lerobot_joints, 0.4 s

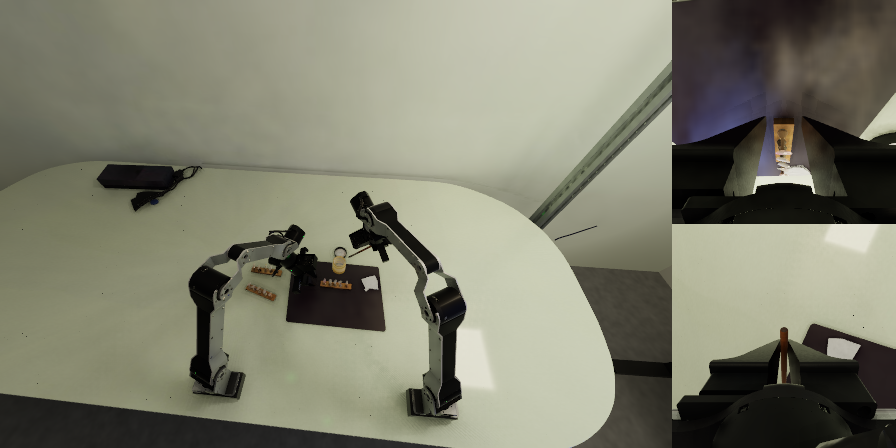R joints 28 116 104 -63 21 -84, 423 -136 171, 37 -20 -91, -89 -37 -28, 6. L joints -21 118 70 -31 28 66, 337 72 29, 0 -50 -86, 100 -1 0, 31. Camera -104 -19 905, 63 3 -78, 8 -100 3
{"right_j1.pos": 28.2, "right_j2.pos": 116.2, "right_j3.pos": 103.8, "right_j4.pos": -62.7, "right_j5.pos": 20.5, "right_j6.pos": -84.1, "right_grip.pos": 7, "left_j1.pos": -20.9, "left_j2.pos": 117.7, "left_j3.pos": 69.9, "left_j4.pos": -30.7, "left_j5.pos": 27.8, "left_j6.pos": 66.3, "left_grip.pos": 35}

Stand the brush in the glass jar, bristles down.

{"right_j1.pos": 35.7, "right_j2.pos": 129.9, "right_j3.pos": 128.2, "right_j4.pos": -74.3, "right_j5.pos": 29.8, "right_j6.pos": -101.4, "right_grip.pos": 0, "left_j1.pos": -20.9, "left_j2.pos": 117.7, "left_j3.pos": 69.9, "left_j4.pos": -30.7, "left_j5.pos": 27.8, "left_j6.pos": 66.3, "left_grip.pos": 36}
